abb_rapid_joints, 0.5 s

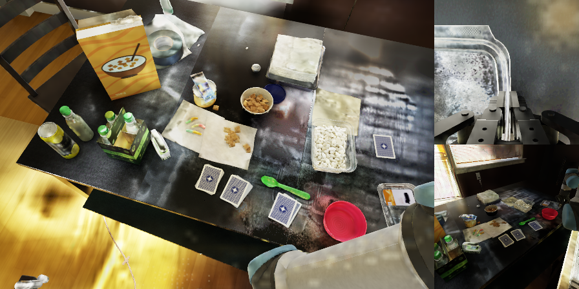R joints -254 -70 128 -148 -90 17, 257 -397 24, 0 0 -100, -100 0 0, 4. Camera 134 173 855, 45 0 -89, 0 -100 0
MoveAbsJ [-253.6,-70.3,128.0,-147.9,-90.0,16.6], vmax, fine, tool0;
g_MoveTo 4.1;

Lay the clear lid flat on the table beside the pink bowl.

MoveAbsJ [-253.6,-70.1,127.7,-147.2,-90.1,16.7], vmax, fine, tool0;
g_MoveTo 14.1;
